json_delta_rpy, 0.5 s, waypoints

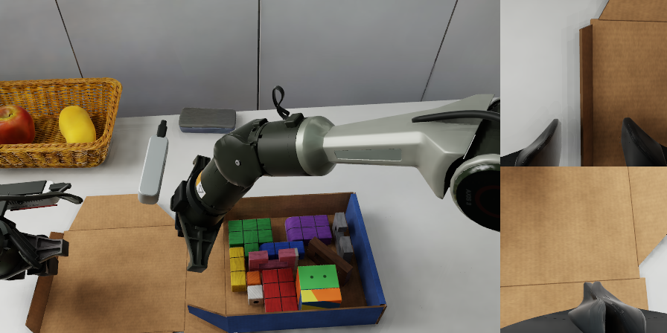R 288 123 97, 15 44 -88, 99 -4 15, 0. L 272 342 48, 29 -11 -95, 1 -99 11, 43. Camera -85 41 652, 66 -3 -75, -5 -100 0

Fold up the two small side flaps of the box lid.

{"right": {"position": {"x": -123.9, "y": -9.6, "z": -10.2}, "rotation": {"roll": -1.0, "pitch": 8.1, "yaw": 3.0}}, "left": {"position": {"x": 56.3, "y": -16.8, "z": 34.9}, "rotation": {"roll": -16.0, "pitch": 19.3, "yaw": 33.3}, "grip": 0.60}}
